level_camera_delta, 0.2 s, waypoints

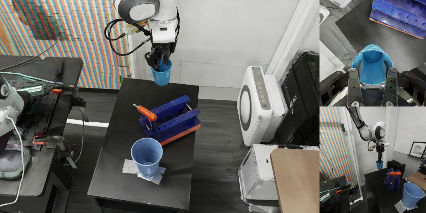R 4 670 680, -1 100 0, -67 0 -75, 45. Camera 821, 0 80 60, 100 0 0

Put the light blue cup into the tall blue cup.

R490430470499500499510
